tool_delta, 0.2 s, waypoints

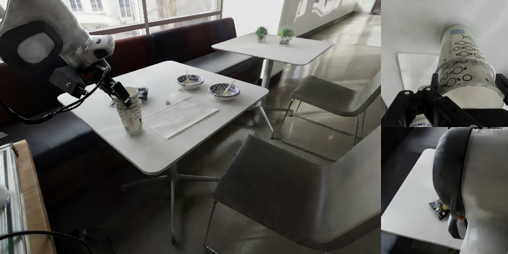R -229 312 595, 27 91 31, -76 0 65, 75. Camera 442, -1 57 82, 100 1 0

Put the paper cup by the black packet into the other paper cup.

R497499506500501499501
